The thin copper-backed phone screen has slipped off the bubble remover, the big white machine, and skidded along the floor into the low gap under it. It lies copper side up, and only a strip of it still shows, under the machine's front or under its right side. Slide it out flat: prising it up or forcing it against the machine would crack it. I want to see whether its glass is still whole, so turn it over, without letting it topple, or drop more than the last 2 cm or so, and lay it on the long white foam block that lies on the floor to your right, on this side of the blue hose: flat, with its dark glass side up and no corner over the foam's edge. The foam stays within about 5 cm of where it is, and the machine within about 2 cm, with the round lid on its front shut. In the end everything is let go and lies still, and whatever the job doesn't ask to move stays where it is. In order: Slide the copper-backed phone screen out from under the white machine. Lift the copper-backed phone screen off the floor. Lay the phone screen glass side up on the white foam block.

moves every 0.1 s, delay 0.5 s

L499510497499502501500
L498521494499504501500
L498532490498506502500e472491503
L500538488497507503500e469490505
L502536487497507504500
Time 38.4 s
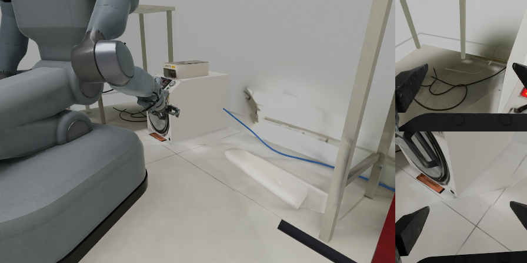C522 R466598540516563576598500480102e443519399 L386559637546528584588498453102e317551491

L507536485497507503500
L508535485497507503500
L508535485497507503500
L509533486497507503500
L511535485497507503500
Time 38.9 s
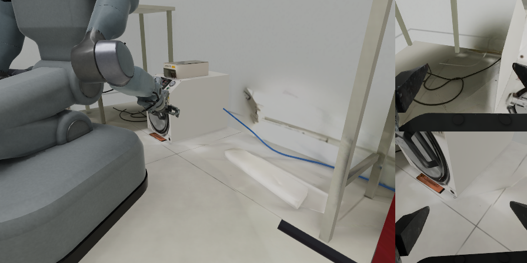C522 R466598540516563576598500480102e443519399 L387570634552531579584499445101e309548492

L511532486498507503500
L512531486498507503500
L513531486498507503500
L513530487497506502500
L514530487497507502500
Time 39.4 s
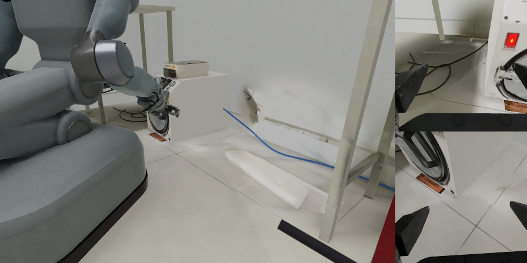C522 R466598540516563576598500480102e443519399 L391586627561536571576500435101e305547493

L515530487498507503500
L514529488498507503500
L515529488498507503500
L516530488498507503500
L516529488498507502500
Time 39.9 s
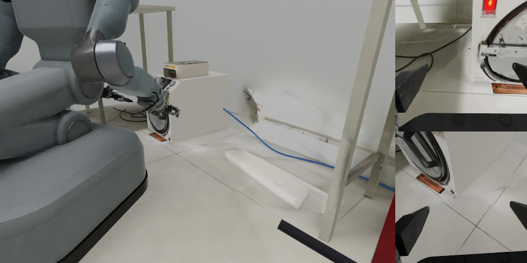C522 R466598540516563576598500480102e443519399 L399601619567542561567500426101e304547496

L517529489498507502500
L517531489497507503500
L517529490497507503500
L518529492498507502500
L518530493498506502500
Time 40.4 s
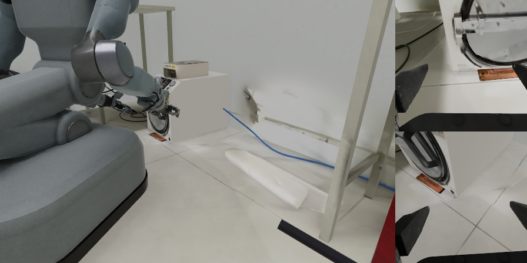C522 R466598540516563576598500480102e443519399 L407616612573547550556500417101e307549503

L516529493498506503500
L510518496499504502500
L508514500499502501500
L509514501
L509514501499502501500e507500515
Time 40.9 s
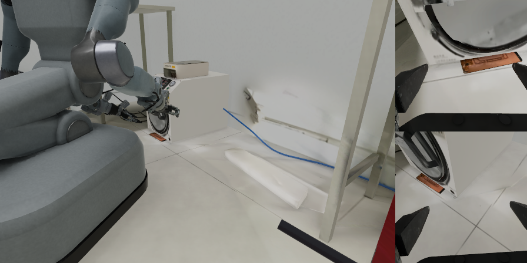C522 R466598540516563576598500480102e443519399 L415629608576551540547500412101e312551509

L507512501e504499515
L504509502
L503508501500501500500
L504508501
L505507501500501501500
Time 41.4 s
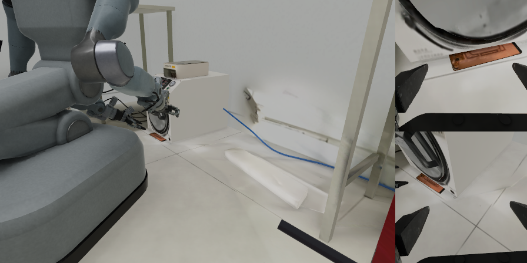C522 R466598540516563576598500480102e443519399 L422639606577554534541498409101e318552515

L504507500
L504505501
L502503501e499498508
Le498498507
hold
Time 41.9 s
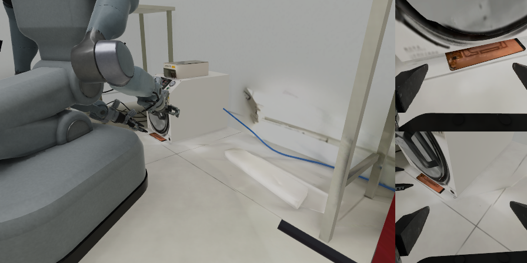C522 R466598540516563576598500480102e443519399 L423643607577554533540499408101e320552519

hold
hold
hold
L501501503500501500460
L504502504500501500460
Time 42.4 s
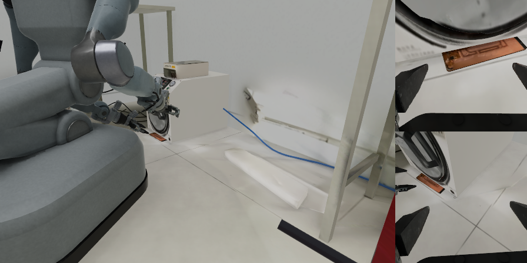C522 R466598540516563576598500480102e443519399 L425644607577555532540499408101e321552521

L505502504500500500460
L507502502499500500460
L507503503499500500460
L505502503500500500460
L506502502500500499467e502498509
L506503502500500500481e502498510
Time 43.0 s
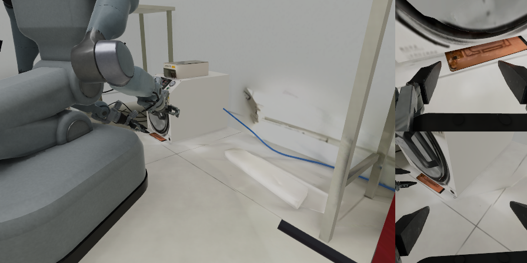C522 R466598540516563576598500480102e443519399 L425645608577555532539499408066e322552523

L504503503
L503503504
L505504504
L507502502
L506502502
